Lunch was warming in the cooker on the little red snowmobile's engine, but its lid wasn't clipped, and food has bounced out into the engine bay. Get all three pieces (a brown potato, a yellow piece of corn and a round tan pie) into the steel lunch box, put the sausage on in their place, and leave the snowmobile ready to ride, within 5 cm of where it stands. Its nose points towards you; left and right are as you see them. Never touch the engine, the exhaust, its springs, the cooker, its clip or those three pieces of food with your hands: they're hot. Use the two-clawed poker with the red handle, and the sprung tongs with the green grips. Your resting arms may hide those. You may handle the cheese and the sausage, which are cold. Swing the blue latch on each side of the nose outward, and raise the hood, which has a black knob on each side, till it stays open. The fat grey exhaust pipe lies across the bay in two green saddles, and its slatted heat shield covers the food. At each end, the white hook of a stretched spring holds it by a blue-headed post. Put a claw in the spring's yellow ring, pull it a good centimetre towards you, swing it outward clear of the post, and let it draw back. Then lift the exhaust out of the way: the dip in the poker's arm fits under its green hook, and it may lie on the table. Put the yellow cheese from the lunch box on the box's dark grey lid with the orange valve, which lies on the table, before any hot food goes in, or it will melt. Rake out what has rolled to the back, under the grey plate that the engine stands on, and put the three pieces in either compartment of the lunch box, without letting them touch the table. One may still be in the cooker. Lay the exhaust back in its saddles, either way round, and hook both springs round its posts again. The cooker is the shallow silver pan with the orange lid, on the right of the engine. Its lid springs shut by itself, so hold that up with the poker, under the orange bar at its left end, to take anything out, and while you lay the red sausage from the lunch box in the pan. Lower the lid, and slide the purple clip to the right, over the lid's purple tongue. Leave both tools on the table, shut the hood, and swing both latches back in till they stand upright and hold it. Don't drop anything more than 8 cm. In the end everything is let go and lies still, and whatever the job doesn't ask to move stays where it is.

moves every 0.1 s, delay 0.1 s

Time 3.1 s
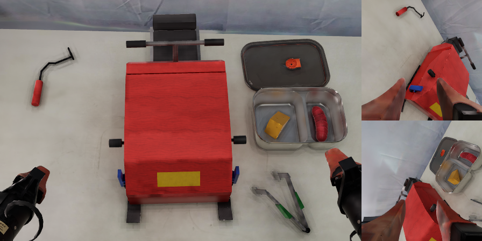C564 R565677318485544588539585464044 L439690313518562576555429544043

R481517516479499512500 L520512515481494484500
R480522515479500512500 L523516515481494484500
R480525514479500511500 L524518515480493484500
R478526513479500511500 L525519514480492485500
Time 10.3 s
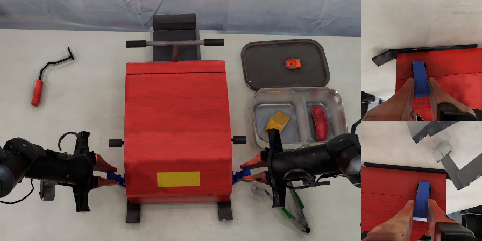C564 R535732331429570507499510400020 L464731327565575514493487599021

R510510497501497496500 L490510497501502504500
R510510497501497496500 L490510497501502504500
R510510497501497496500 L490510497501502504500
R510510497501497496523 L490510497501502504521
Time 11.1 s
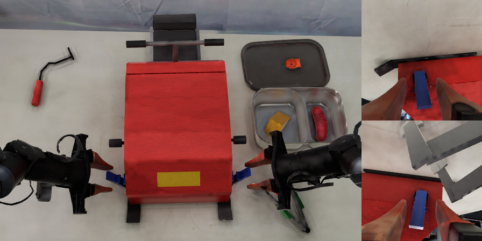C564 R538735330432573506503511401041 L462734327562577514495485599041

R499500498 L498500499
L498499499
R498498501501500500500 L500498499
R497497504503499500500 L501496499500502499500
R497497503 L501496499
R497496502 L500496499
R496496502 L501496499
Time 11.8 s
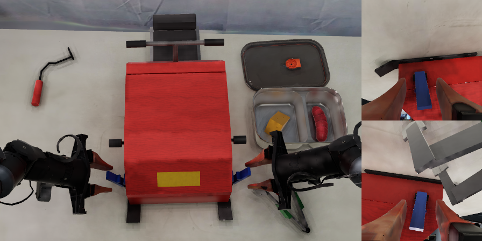C564 R538735330432573507504513401041 L462734327561578514496485599041

R496496502 L501496499
R496496502 L501496499
R496496502 L501496499
R496496501 L501496499
R497496502 L501496499
R498496502 L501496499
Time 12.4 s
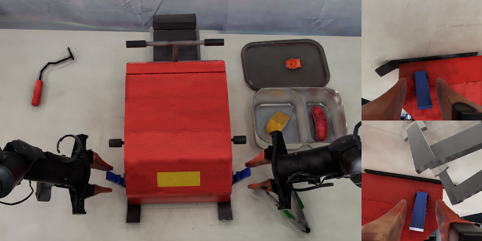C564 R538735330432573507504513401041 L462734327562577514496485599041

R498496502 L500497500
R498496502 L499498501
R498496502 L499498501
R498496502 L499498501
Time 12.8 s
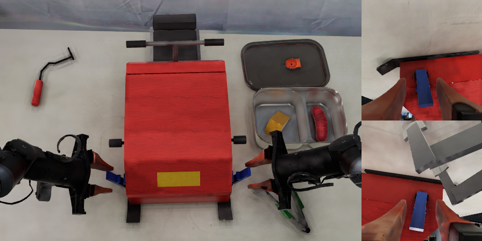C564 R538735330432573507504513401041 L462734327562577513497486599041

R498496502
R498497502
R498497501
R499498500
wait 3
R508485500500500493500 L493483500501499507500
R517472500501499485500 L486467500502498514500
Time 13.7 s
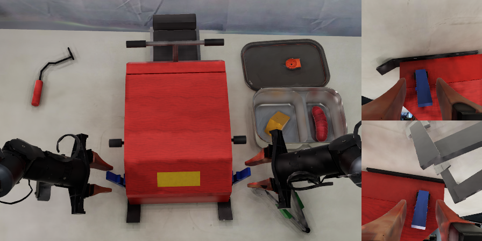C564 R538734331432573508503514401041 L462733327562577513497485599041

R520476504502495481513 L488458503503497515510
R519490508502491481513 L495458506503497512510
R514501508501490486507 L500467506503497508506
R512504510502489487500 L505469512505497507500
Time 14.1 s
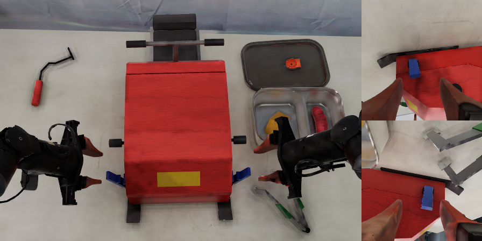C564 R543726334446584508511516402053 L458720329550585519497480598051

R511506513502488487500 L507469518508497507500
R510507512502489488500 L508472519508497507500
R511507515503487487500 L508486520508497507500
R512507518504484486500 L509500521508497507500
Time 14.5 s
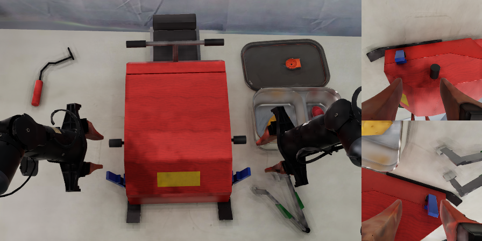C564 R546726338455589505525518405053 L460710334543587526497472596052

R513506522505482484500 L509506520507498506500
R515507523505482483500 L507507522508497506500
R515507523506481482500 L505506516505498504500
R515507523506481482500 L503504511503498502500
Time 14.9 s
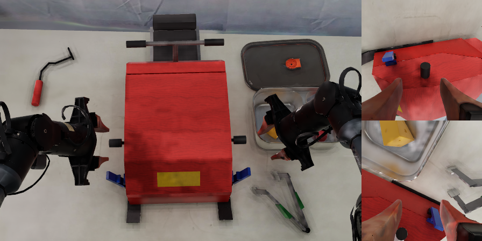C564 R549726347471596504546518413053 L462711339536587533497465594052

R515506523506481482500 L502504505
R515506524505482482500 L501504501500500500500
R515506524505482483500 L501504501
R515506525505481483500 L501504501
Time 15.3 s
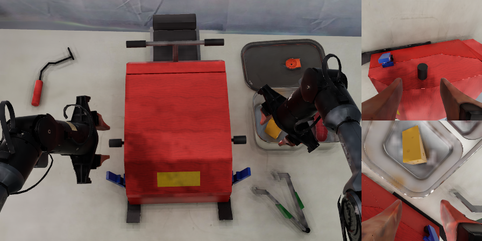C564 R552726354485599506562514423053 L462711339535587534497465594052

R515505525505481483500 L502504501
R514505523505483483500 L502504501
R512505517504487487500 L501504501
R510504514503489489500 L501504501
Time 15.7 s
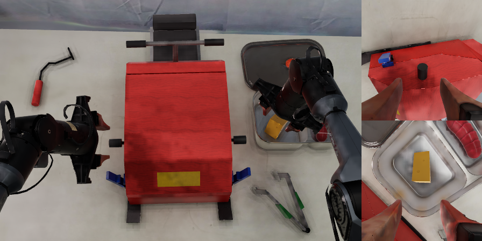C564 R555727361499599511577507437053 L462711339535587534497465594052

R509504513503490490500 L501504501
R509504513503490491500 L501504501
R508504509502493493500 L501504501
R506504509502494494500 L501504502
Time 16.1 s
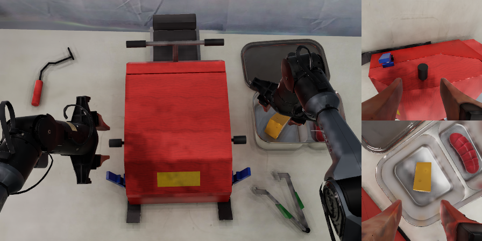C564 R556727364506599514583502444053 L462711339535587533497465594052

R505503509502495495500 L501503502
R505503511503494495500 L502502501
R504503509502495496500 L502501501
R504504507502496496500
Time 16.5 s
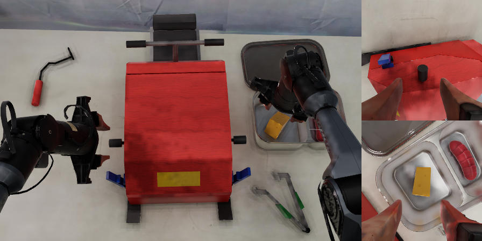C564 R557727366509598515585500447053 L462712339535587534497465594052

R503503503501498498500
R503503501500499499500
R503503501
R502503501
R502503501
R502503501
R502503501
R502503501
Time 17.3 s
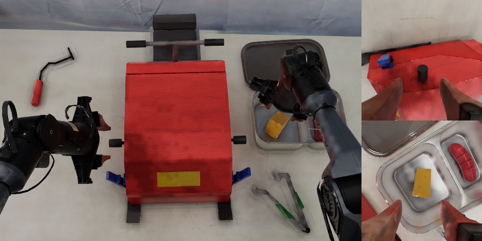C564 R557727366509598516586500449053 L463712339535588533497465594052

R502503501
R502503500
R502503500
R502502499
